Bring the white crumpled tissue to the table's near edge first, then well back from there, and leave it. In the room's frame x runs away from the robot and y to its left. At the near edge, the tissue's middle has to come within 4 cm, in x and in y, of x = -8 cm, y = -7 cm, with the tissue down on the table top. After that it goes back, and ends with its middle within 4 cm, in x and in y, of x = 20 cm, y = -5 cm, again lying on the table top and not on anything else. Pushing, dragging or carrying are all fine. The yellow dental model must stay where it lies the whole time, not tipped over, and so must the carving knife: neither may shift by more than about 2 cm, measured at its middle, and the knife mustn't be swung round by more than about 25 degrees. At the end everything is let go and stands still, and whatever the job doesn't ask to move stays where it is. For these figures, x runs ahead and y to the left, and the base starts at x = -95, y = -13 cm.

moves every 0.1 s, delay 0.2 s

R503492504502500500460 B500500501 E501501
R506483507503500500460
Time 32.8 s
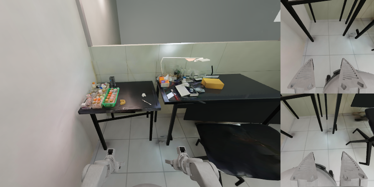C533 R560715345496588547600505501119e554607229 L450716342499588547600501501119e440607228 E500533

R512468513506500499460
R518457516508501499460
R521447520511501499460
R522442522512500499480
R522440523513500499500
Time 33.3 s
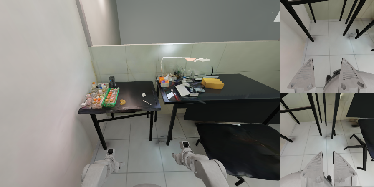C533 R566697353498582558600503500027e556607226 L450716342499588547600501501119e440607228 E500533

R523439524513500499500
R522439525512500499500
R522438526511500499500
R520442524507500499500
R519444523505500500500
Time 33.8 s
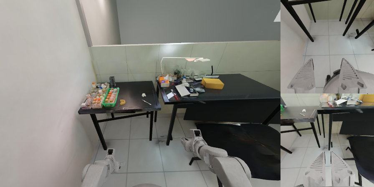C533 R578667365499568573600501500024e561607224 L450716342499588547600501501119e440607228 E500533

R514455520
R510467515
R504482508
R502492504
hold
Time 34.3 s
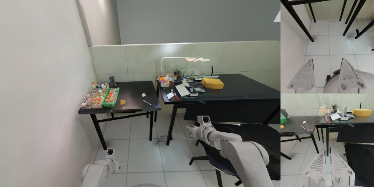C533 R584649373500565576600500500024e565608231 L450716342499588547600501501119e440607228 E500533

hold
B505500504
B510500507
B515500509
B519500510
B521499511
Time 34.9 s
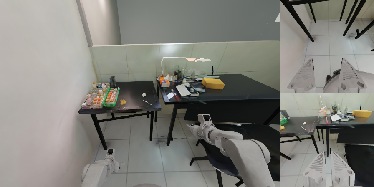C533 R584649373499565576600501500024e566608233 L450716342499588547600501501119e440607229 E500533

B521499511
B522499511
B522499511
B522499511
B522499511
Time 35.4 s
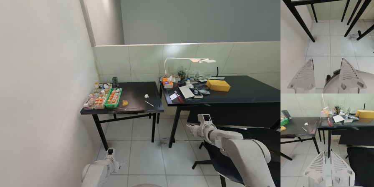C533 R584649373499565576600501500024e566608232 L450716342499588547600501501119e440607228 E500533

B522499511
B522499511
B522499511
B522499511
B522499511
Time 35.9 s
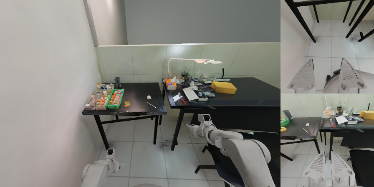C533 R584649373499565576600501500024e566608232 L450716342499588547600501501119e440607228 E500533

B522499511
B522499511
B522500510
B522500510
B522500511
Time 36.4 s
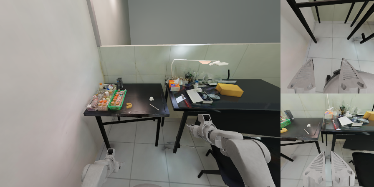C533 R584649373499565576600501500024e566608232 L450716342499588547600501501119e440607228 E500533

B522500511
B522500511
B522501511
B522501511
B522501511
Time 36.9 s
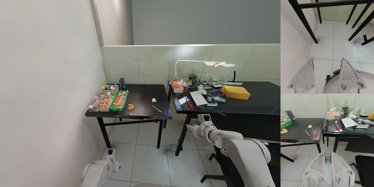C533 R584649373499565576600501500024e566608232 L450716342499588547600501501119e440607228 E500533

B522501511
B522501511
B522501511
B522501511
B522500511
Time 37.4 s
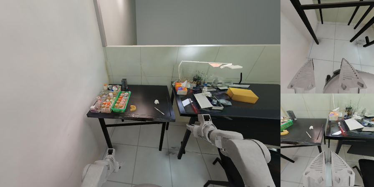C533 R584649373499565576600501500024e566608232 L450716342499588547600501501119e440607228 E500533

B522500511
B522500511
B523501511
B523501511
B523501510
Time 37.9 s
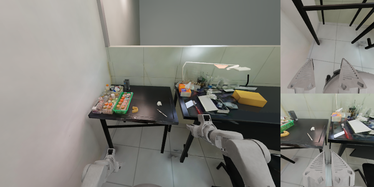C533 R584649373499565576600501500024e566608232 L450716342499588547600501501119e440607228 E500533

B523501511
B522500511
B522500511
B522500511
B522501511
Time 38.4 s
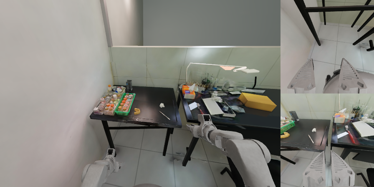C533 R584649373499565576600501500024e566608232 L450716342499588547600501501119e440607228 E500533

B522501511
B522501511
B522501511
B523500511
B523500511
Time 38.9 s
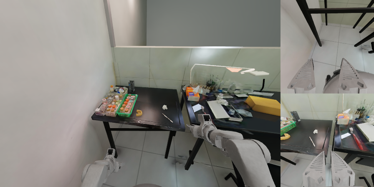C533 R584649373499565576600501500024e566608232 L450716342499588547600501501119e440607228 E500533

B523500511
B523500510
B522501511
B522501511
B522501511
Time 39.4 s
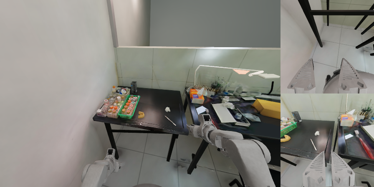C533 R584649373499565576600501500024e566608232 L450716342499588547600501501119e440607228 E500533

B522501511
B522500511
B523500511
B523500511
B523500511
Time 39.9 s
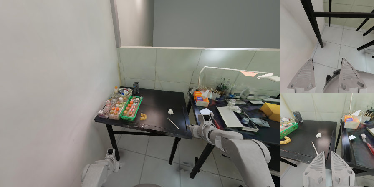C533 R584649373499565576600501500024e566608232 L450716342499588547600501501119e440607228 E500533

B523500511
B522500511
B522501511
B522501511
B522501511
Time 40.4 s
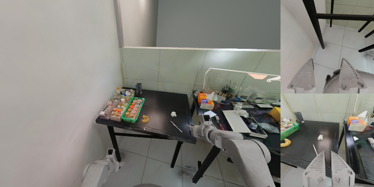C533 R584649373499565576600501500024e566608232 L450716342499588547600501501119e440607228 E500533

B522500511
B523500510
B523500510
B523500511
B523500511
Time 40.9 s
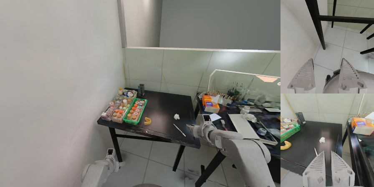C533 R584649373499565576600501500024e566608232 L450716342499588547600501501119e440607228 E500533

B522500511
B522500511
B517501508
B512501505
B508501502
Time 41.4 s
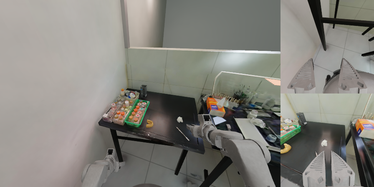C533 R584649373499565576600501500024e566608231 L450716342499588547600501501119e440607228 E500533

hold
hold
hold
hold
hold
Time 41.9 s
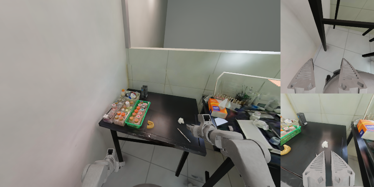C533 R584649373499565576600501500024e566608234 L450716342499588547600501501119e440607228 E500533

R498501507
R496503513499500499500
R491505525
R491506534498500499500
R492505534
R494503530
R497502517
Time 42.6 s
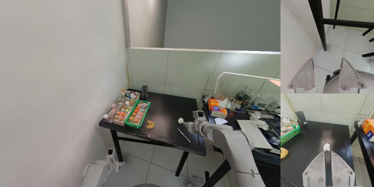C533 R580651385499567575600501501024e565608242 L450716342499588547600501501119e440607228 E500533

R499498508
R500499502
hold
hold
R500500511
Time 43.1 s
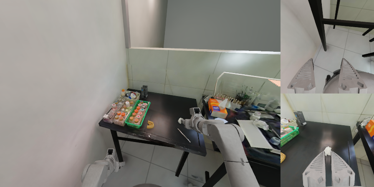C533 R580652389499566575600500501024e564608250 L450716342499588547600501501119e440607228 E500533

R500501520
R501508527
R501516529
R501518519
R501514508
R501511502
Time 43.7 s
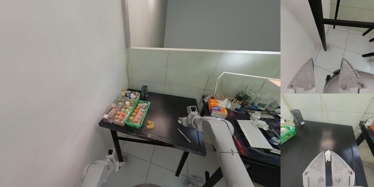C533 R580658399499566575600500501024e564607255 L450716342499588547600501501119e440607228 E500533

R500511499
R493508498
R485506498
R471505499
R460505499
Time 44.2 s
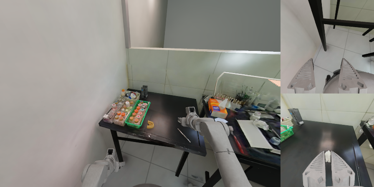C533 R578660401501566576600499500024e561607256 L450716342499588547600501501119e440607228 E500533

R450505491
R447506484
R456507469
R463508458
R479508447
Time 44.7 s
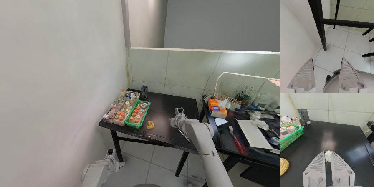C533 R557659397500565576600500501024e552606249 L450716342499588547600501501119e440607228 E500533

R489508442
R500507446
R503505453
R505503466
R503502476
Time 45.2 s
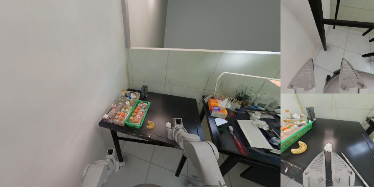C533 R552660373500566575600500500024e548606230 L450716342499588547600501501119e440607228 E500533

R501497488
R500493495
R499495498
R499499498
hold
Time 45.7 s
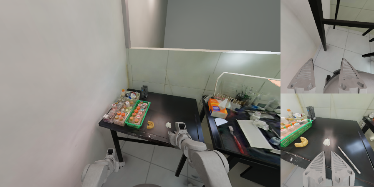C533 R553659368500566575600500500024e549605222 L450716342499588547600501501119e440607228 E500533

hold
R499491499
R499482499
R500470491
R500462482
R500473463
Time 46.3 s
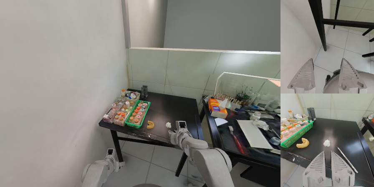C533 R553652366500566575600500501024e549604220 L450716342499588547600501501119e440607228 E500533

R501488448
R501499450
R502500460
R501501479
R501501491
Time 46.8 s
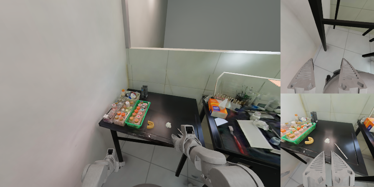C533 R553644348499566575600500501024e550600207 L450716342499588547600501501119e440607228 E500533

hold
hold
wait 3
R500502509
R500504517
R499508533
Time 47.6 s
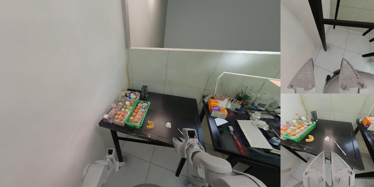C533 R553645346500566575600500501024e550599205 L450716342499588547600501501119e440607228 E500533

R500511544
R498511553
R497511557
R497508549
R497505540
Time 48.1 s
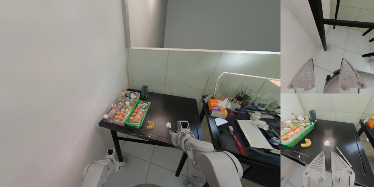C533 R553651366501567575600499500024e548604221 L450716342499588547600501501119e440607228 E500533

R497501522
R498499509
R499500502
R499501501
R499501501
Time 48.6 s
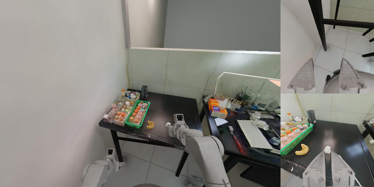C533 R552652376500566575600499500024e547606233 L450716342499588547600501501119e440607228 E500533

hold
hold
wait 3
R500501510
R500502520
R500509528
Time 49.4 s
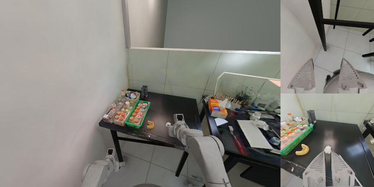C533 R552652377500567575600500500024e547606235 L450716342499588547600501501119e440607228 E500533

R500517530
R500519519
R499516508
R500512501
R500509499
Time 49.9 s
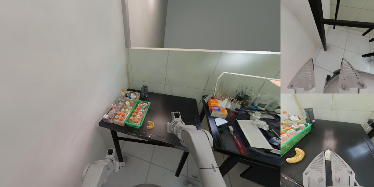C533 R552659387500566575600500501024e547606242 L450716342499588547600501501119e440607228 E500533

R499507491
R497507484
R499507471
R500507462
R505507458
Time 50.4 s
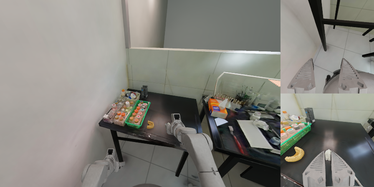C533 R551660384499565576600501500024e548606237 L450716342499588547600501501119e440607228 E500533

R507506459
R506506467
R504506475
R502502485
R501498491
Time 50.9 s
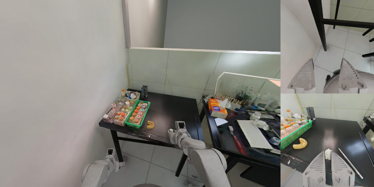C533 R554660369500565576600500500024e549605224 L450716342499588547600501501119e440607228 E500533

R501498495
R500500497
R500502497
R500501498
R500501498
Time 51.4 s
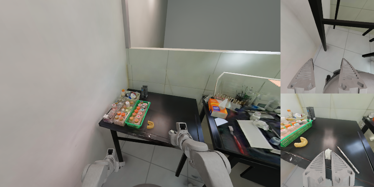C533 R554659368500566575600500500024e549605222 L450716342499588547600501501119e440607228 E500533

R500501498
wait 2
R500505499
R500508499
R498506506
R496504512
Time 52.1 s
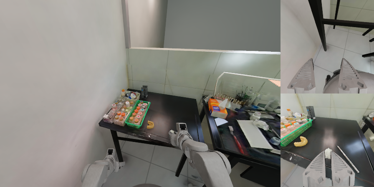C533 R554660367500566575600500500024e549605223 L450716342499588547600501501119e440607228 E500533

R494503523
R492502531
R496502540
R500502547
R509502549
